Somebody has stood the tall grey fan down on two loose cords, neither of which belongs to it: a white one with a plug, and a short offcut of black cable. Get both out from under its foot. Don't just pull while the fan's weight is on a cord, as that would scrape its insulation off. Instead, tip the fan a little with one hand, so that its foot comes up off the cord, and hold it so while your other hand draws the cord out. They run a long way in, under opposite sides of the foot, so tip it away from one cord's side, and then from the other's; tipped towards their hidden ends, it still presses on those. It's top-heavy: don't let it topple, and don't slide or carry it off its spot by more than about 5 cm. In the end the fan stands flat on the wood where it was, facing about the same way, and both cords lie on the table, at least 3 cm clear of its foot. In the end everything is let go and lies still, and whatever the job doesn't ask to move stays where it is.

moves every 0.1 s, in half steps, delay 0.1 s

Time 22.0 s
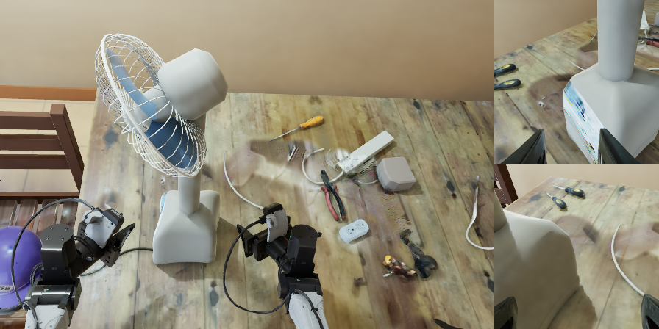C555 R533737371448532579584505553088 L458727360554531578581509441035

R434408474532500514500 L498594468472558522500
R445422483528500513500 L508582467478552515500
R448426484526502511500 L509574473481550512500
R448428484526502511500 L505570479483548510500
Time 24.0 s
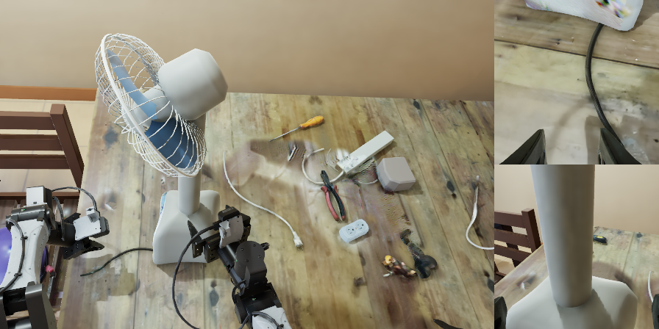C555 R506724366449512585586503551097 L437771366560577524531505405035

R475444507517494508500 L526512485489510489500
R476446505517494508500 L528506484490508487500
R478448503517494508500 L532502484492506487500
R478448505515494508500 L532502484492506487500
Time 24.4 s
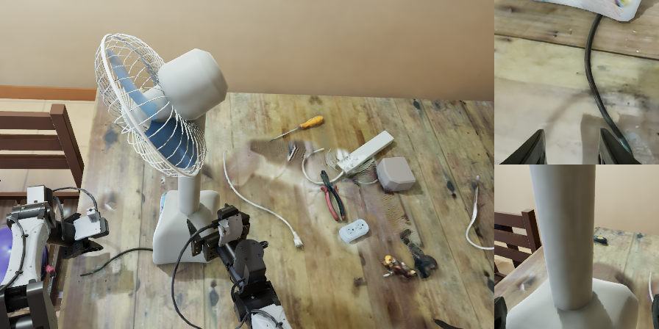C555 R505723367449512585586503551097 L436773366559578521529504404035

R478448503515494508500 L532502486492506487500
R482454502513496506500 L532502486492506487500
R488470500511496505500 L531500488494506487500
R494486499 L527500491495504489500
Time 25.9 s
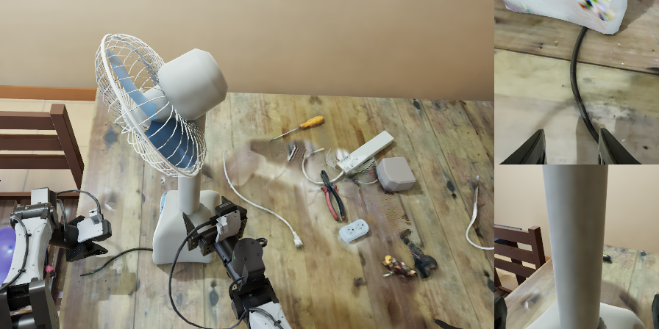C555 R503716367447503585585502553097 L440774364564575517527499404035

hold
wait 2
R492504515 L508504501
R482504533 L519512504
R472504550498502500477 L537522507499498504500
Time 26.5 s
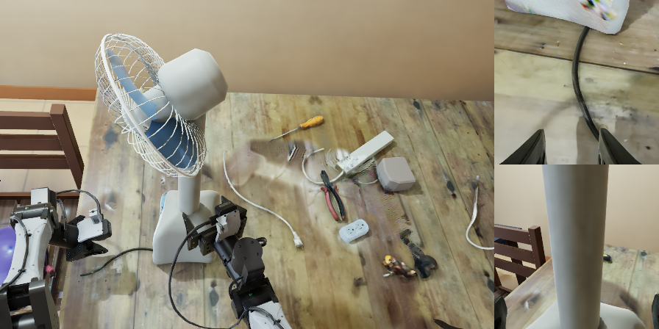C555 R502717368447504585585502553097 L440774365564575518527500404035

R467500555500502500477 L550528512499498506500
R474498537500500500488 L540518513499498506500
R478498531 L532512516501496508500
R481498529 L522510517503494508500
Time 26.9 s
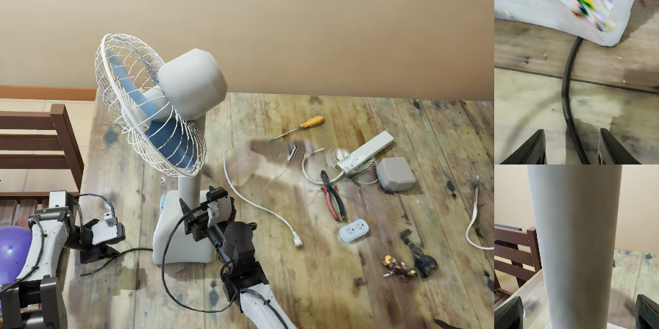C555 R498718376446504584584502554075 L448779365564575515526497403035

R480498531 L520514514501494508500
R483502524 L513510510501494508500
R486506518 L514504512503496508500
R488504516 L509502509503496506500
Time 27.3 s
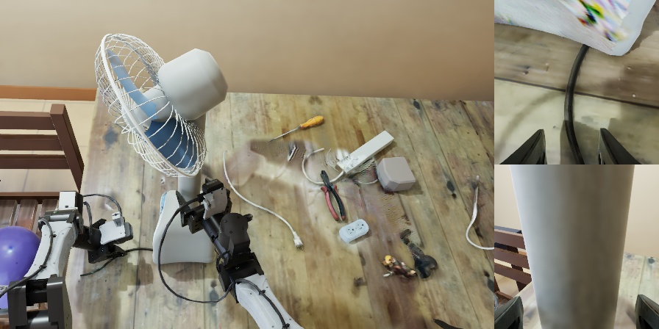C555 R495717381446504584584502554075 L452781367562576516528498404035

R488502516 L507500507503496506500
R488502518 L507500505503498506500
R488504518 L507500505503498506500
R490504515 L507498505503498506500
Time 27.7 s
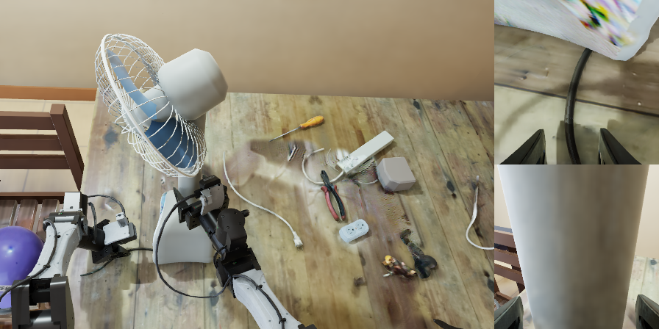C555 R493717383445504584584502555075 L453783367562577517529498404035

R493504511 L505496505503498506500
R497504506 L500494504503498506500
R498502502 L499492504
R498502502 L498492502
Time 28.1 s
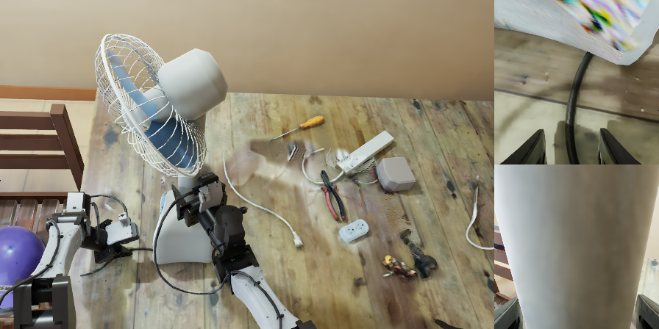C555 R492718385445504584584502555075 L454784368561577517529498404035

R498502502 L498492502
L498492500
L498490500
L498488502
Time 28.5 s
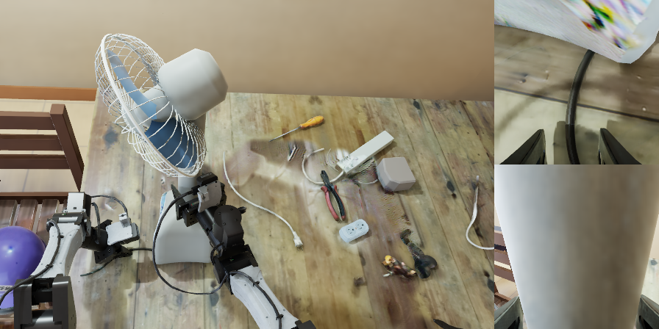C555 R492717385446504584584502554075 L454784368560578517529498404035

L499488504
L500492502
hold
hold
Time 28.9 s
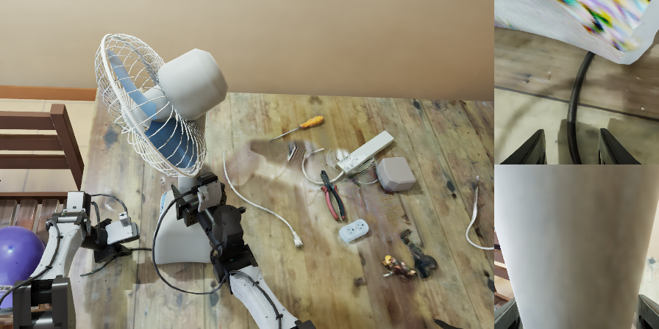C555 R492718385447505585585502553075 L454783368559578518530500404035

hold
hold
R500500500500500500465
R500500500500500500465
R500500500500500500481
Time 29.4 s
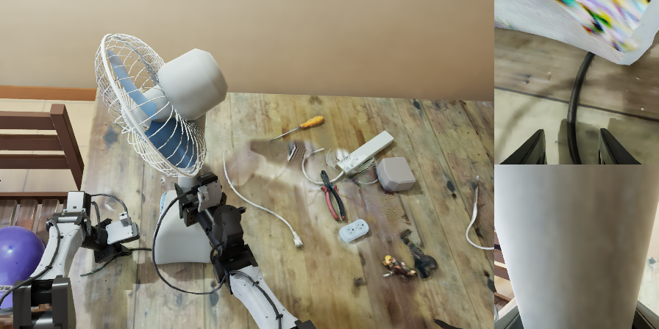C555 R492718385447505585585502553056 L454783368559578518529500404035

R500500500500500500486
R500500500500500500486
R500500500500500500486
R499498510 L500514500
R499498520496500500490 L500526502
R496496533494500499490 L500538500
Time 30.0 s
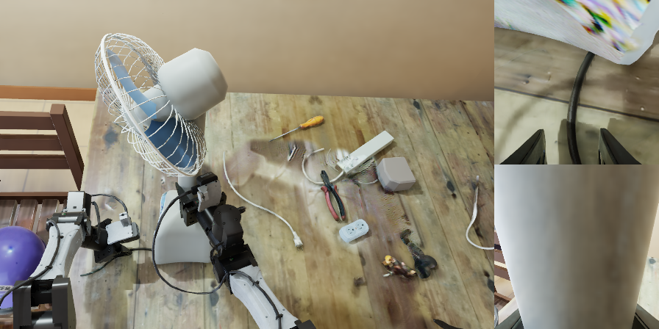C555 R492718386447505585585502553054 L454783368559578518529500404035

R497496539492500501490 L500546500
R500498532494500501490 L502544500
R501500526494500501490 L502546500
R502502520492500501490 L502548498
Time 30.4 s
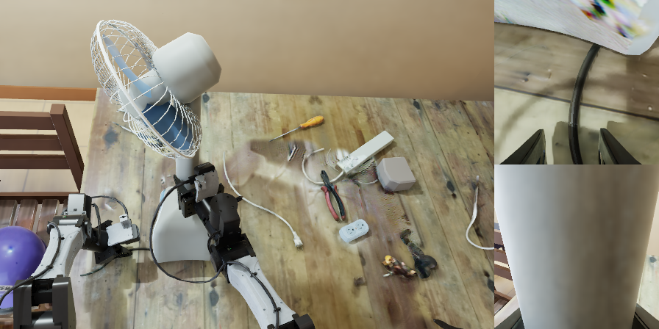C555 R491717390447509585585503553054 L454785369559578520529502404035

R502502518492500501490 L501552494492502499500
R502504516492498501490 L501556492492502499500
R503504512492498503490 L501560492490502499500
R503504508494498503490 L501556492492502499500
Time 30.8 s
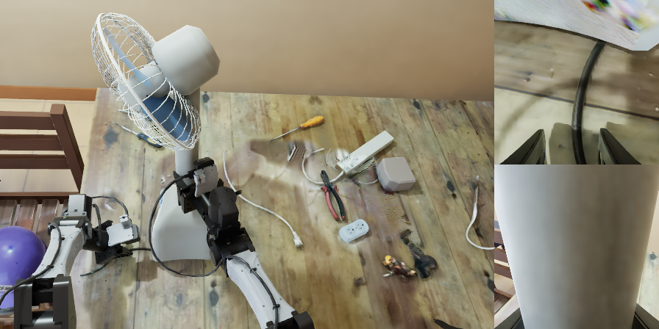C555 R490716392448511584585504552054 L454786369559578521529503404035

R504504501 L501552492492502499491
R503504496 L501546492492502499491
R503504494 L501546490492502499468
R503504494 L501546490492502499473
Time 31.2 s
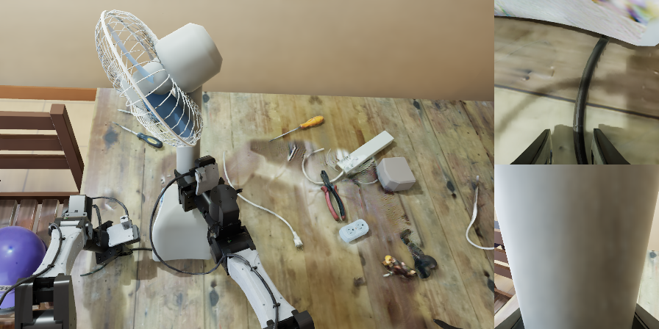C555 R491717393448512585585506552054 L454787369559578521529503404019

R505504493 L501546490492502499490
R505504493 L500546488490500499500
R505504495 L501544490490500499500
R503504494 L500544488490500501500
